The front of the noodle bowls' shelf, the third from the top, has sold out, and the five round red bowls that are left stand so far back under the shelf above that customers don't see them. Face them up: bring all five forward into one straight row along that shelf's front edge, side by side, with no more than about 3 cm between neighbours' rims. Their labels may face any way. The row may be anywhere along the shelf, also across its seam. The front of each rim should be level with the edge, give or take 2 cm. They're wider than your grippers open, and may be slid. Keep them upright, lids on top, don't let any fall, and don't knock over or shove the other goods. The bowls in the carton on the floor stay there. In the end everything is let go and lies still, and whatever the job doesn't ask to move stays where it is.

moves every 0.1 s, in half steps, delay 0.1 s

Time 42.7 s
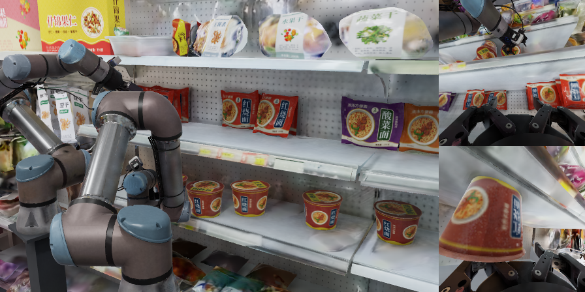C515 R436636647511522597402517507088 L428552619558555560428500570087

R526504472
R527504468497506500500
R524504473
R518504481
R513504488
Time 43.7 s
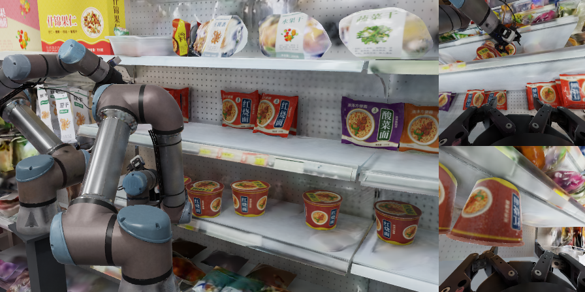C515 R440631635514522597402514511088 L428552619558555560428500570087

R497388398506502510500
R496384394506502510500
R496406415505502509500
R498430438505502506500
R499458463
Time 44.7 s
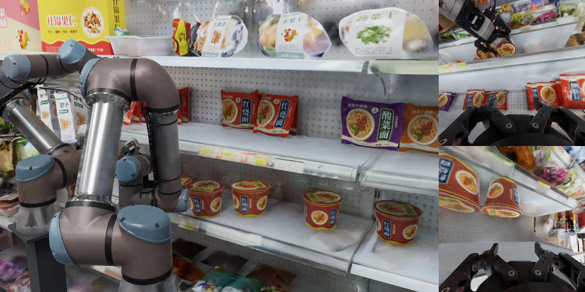C515 R439611616514519597401507513088 L428552619558555560428500570087

hold
hold
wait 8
R516508499499502501500
R561520499500508506500
R628540493501516510500
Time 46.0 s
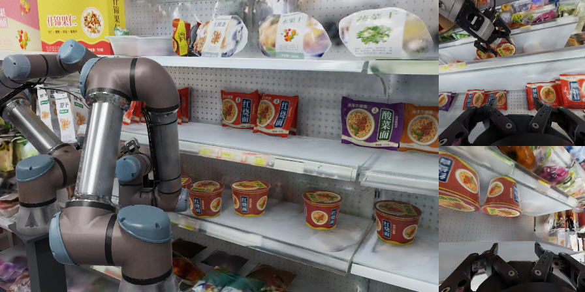C515 R440611617514519597401507513088 L428552619558555560428500570087

R702560481502528514500
R767580460505538517500
R725566461503532516500
R754574437505538517500
R772578408507542520500
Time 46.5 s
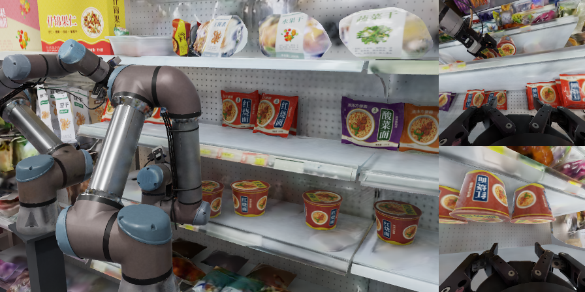C515 R468620614526519595404500527088 L428552619558555560428500570087

R719562421506534516500
R733566395507538517500
R730564376510538518500
R679550397508530515500
R672548387509530513500
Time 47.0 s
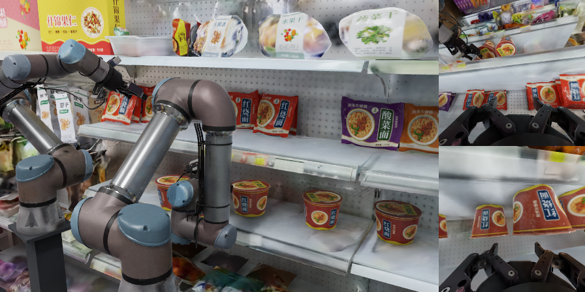C515 R504630600542519589411491544088 L428552619558555560428500570087

R646540394508528512500
R617532409506524510500
R580522434505518506500
R548512457504510504500
R525506477501506501500
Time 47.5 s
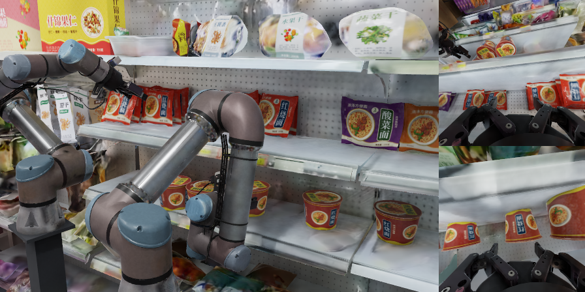C515 R524636586553519583418484555088 L428552619558555560428500570087

R513502488
R506500495
R503500497
hold
hold
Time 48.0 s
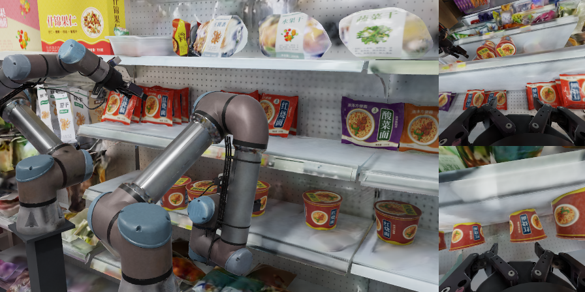C515 R527636584554519582420483557088 L428552619558555560428500570087

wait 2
R500488500
R500476500
R506476510
R513478521
R517486531
R520492538
R519494537
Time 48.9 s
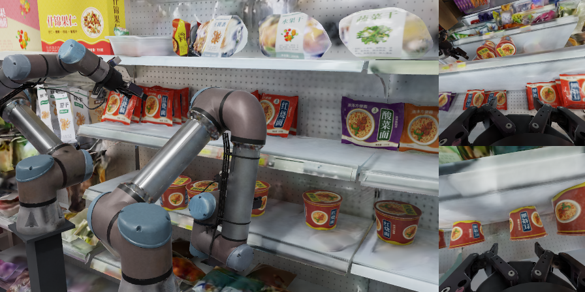C515 R528634586554519582420483557088 L428552619558555560428500570087

R522496537
R523496538
R525496540
R527496543
R527496543
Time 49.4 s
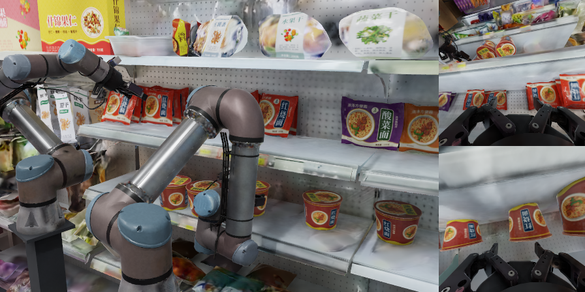C515 R531634591554519582420483557088 L428552619558555560428500570087

R526496544
R526496544
R526496544
R527496543
R527496543
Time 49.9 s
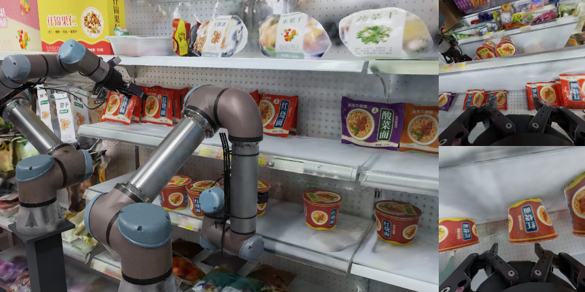C515 R535634597554519582420483557088 L428552619558555560428500570087

R527496543
R526498541
R523498538
R522500537499500501500
R519500534
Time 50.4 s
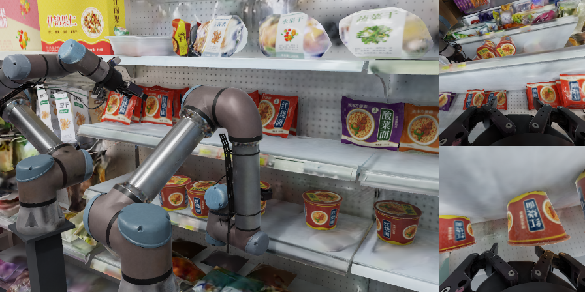C515 R539634603554519582420483557088 L428552619558555560428500570087

R517500531
R515500526
R514498525
R513498523
R512498519
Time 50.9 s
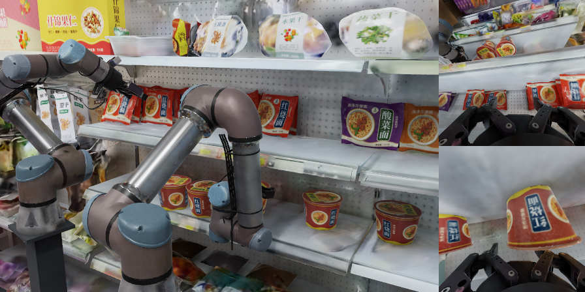C515 R542634607554520582420483557088 L428552619558555560428500570087

R510500518
R508502515499498501500
R508504515
R506504513497498503500
R506504513
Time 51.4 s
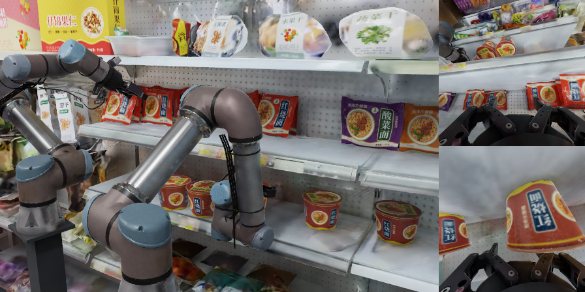C515 R544634610554520582420483557088 L428552619558555560428500570087

R505502512
R506500510
R504498510499500501500
R504498510
R502498509
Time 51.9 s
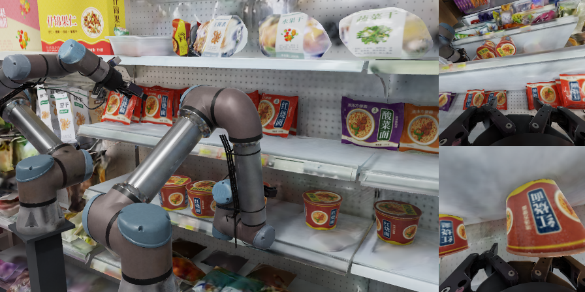C515 R544635611553522582420483557088 L428552619558555560428500570087

R502498506
R502500506
R501502504
R501504504
R501506504
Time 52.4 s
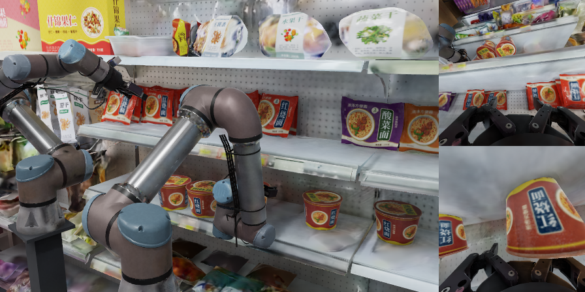C515 R545635612554522581420483557088 L428552619558555560428500570087

R501508504
R501508504
R500508503
R500508503
R499508501
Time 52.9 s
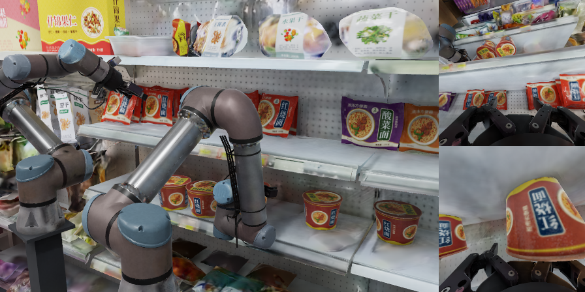C515 R545635612554522582420483557088 L428552619558555560428500570087

R499508501
R499508501
R499508501
R499508501
R499508501
R499508501
R499504499
R496502496
R494500487
R491498481
R489498475
R488498471
R486500469
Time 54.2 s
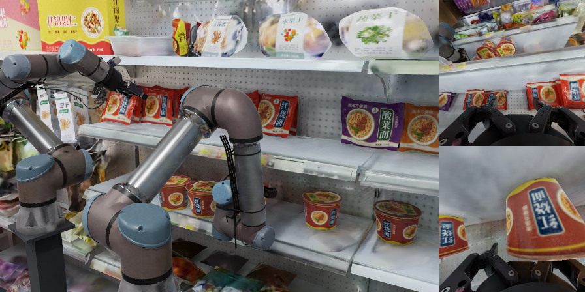C515 R544636610554522582420483557088 L428552619558555560428500570087

R486500469
R486500469
R486500469
R485500468
R485500468
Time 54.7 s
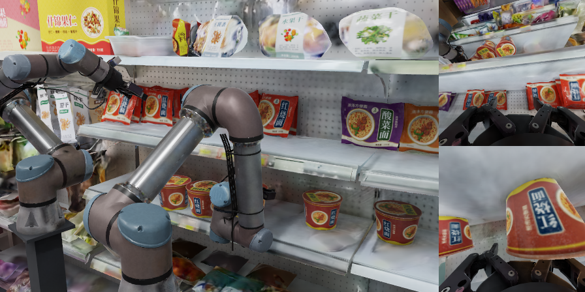C515 R542635606554522582420483557088 L428552619558555560428500570087

R485502468
R486502467
R488502468
R486502467
R486502467
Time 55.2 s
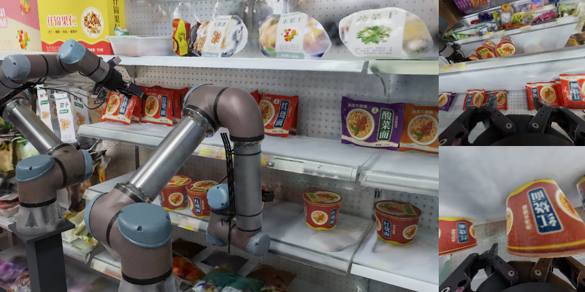C515 R540635601554522582420483557088 L428552619558555560428500570087

R485502468
R485502468
R486502469
R486504469
R486504469
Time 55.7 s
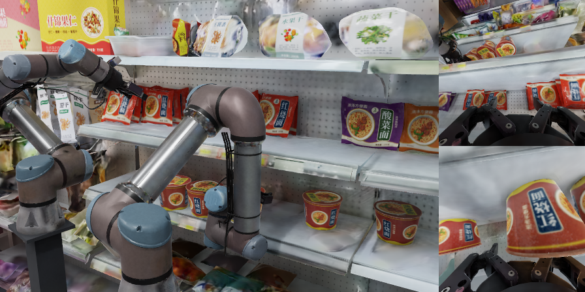C515 R538635596554522582420483557088 L428552619558555560428500570087

R485504468
R486506467
R486506467
R486508467
R489508475
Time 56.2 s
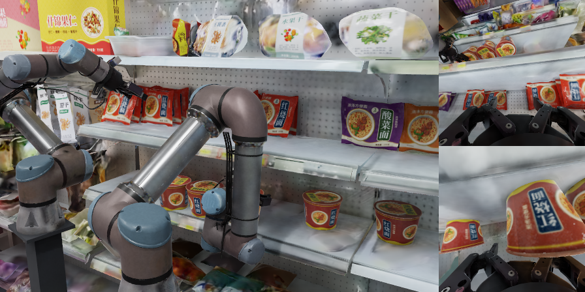C515 R536635591554521582420483557088 L428552619558555560428500570087

R493508483
R483472459497490497500
R474438432496482493500
R466404407496474490500
R460374389498468486500
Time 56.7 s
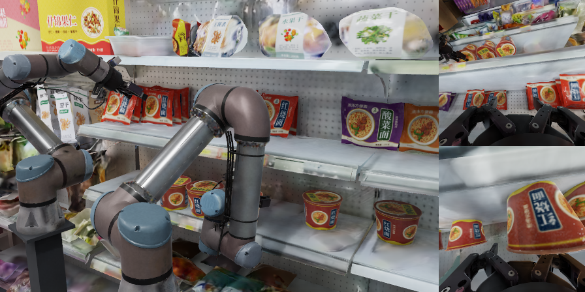C515 R534633586551522583418484555088 L428552619558555560428500570087

R467396412499474487500
R463392407499472487500
R460388401499470487500
R468410422499476490500
R476434443500482492500
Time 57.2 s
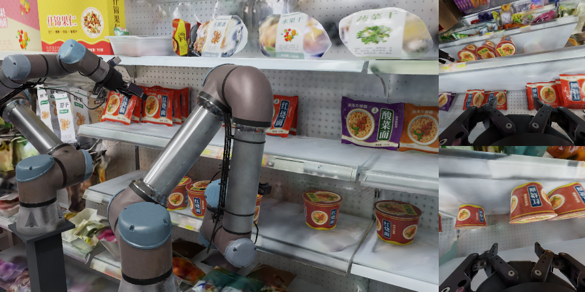C515 R529617571540520590410490542088 L428552619558555560428500570087

R485460468500490494500
R491480484500494497500
R496490493
R497494497
hold
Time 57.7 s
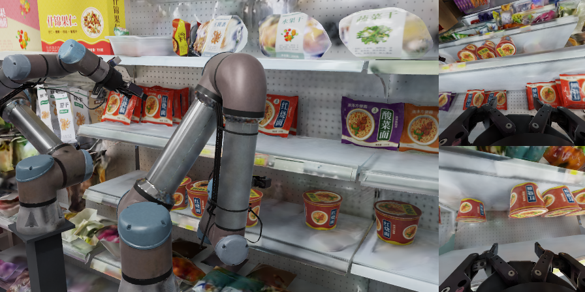C515 R527610565535519592407493537088 L428552619558555560428500570087

hold
hold
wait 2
R511506501
R537520496499500501500
R573540489496500504500
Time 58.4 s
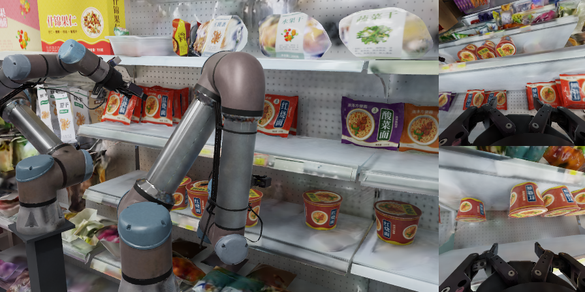C515 R527610565534519592407493536088 L428552619558555560428500570087

R618562476493498507500
R658580458491496508500
R692590439492496509500
R716594418497494511500
R726590396502496511500
